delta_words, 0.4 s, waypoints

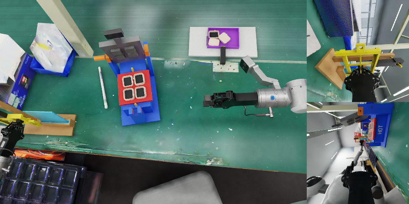R 92 655 246, -100 0 0, 0 100 0, 38. L -578 740 234, 31 0 95, 0 -100 0, 4. Camera 857, -11 93 35, 99 12 0

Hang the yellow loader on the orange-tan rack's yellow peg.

R left 31 up 28 away 23 tipaway 17 ccw 3 tipright 2 open 1 L left 1 down 2 tipaway 0 open 17
